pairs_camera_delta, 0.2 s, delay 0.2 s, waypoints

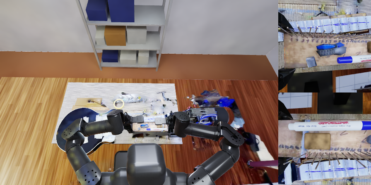R 226 267 1121, -5 47 88, -1 -88 47, 72. L -48 264 1111, 30 46 84, 3 87 -49, 74. Camera 1257, 2 -47 -88

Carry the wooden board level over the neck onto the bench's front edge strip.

R: position x=+10 y=+40 z=-10 rotation rx=+0.2 ry=-1.6 rz=-2.4 grip=-41 | L: position x=+10 y=+40 z=-10 rotation rx=+1.1 ry=-1.0 rz=-1.9 grip=-41
